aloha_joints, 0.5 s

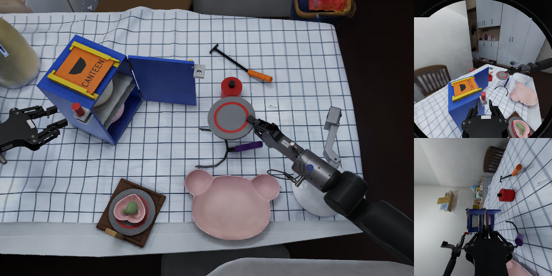R joints 4 43 -43 -99 119 4 9, 444 -36 133, 69 72 -13, -5 -14 -99, 8. L joints 60 77 -41 -91 -64 -8 -56, 404 368 252, 57 -73 -37, -78 -62 0, 32. Camera 116 73 856, 37 -1 -93, -1 -100 0
[1.046, 1.351, -0.713, -1.593, -1.126, -0.135, -0.973, 0.45, 0.072, 0.742, -0.750, -1.731, 2.070, 0.075, 0.155, 0.11]

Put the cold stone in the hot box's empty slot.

[1.046, 1.351, -0.713, -1.593, -1.126, -0.135, -0.973, 0.48, 0.220, 0.361, -0.848, -1.518, 1.929, 0.086, 0.044, 0.00]
